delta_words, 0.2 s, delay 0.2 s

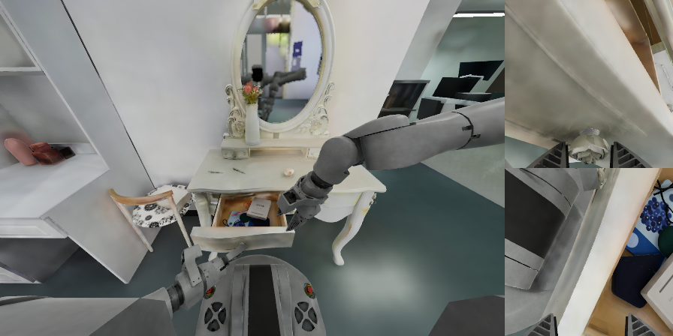R 116 459 344, -24 95 20, -43 -29 85, 51. L -46 576 301, 65 36 67, 50 -87 -1, 32. Base. Camera 478, 0 55 84, 100 1 0

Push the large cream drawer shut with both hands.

R left 20 down 35 near 52 tipaway 1 ccw 5 open 2 L tipaway 0 close 4
